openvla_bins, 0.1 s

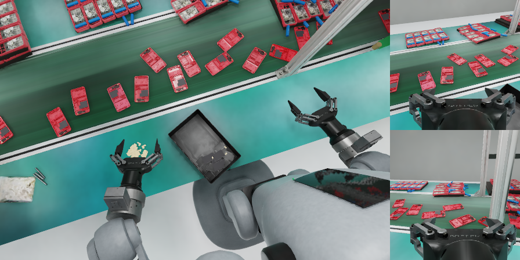R 360 -123 659, -44 -80 42, 89 -44 10, 102. L -170 28 608, -4 -72 69, 100 -2 3, 102. Camera 805, 0 -19 -98

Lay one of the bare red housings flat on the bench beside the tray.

128 128 128 128 128 128 255 127 123 132 126 128 125 206
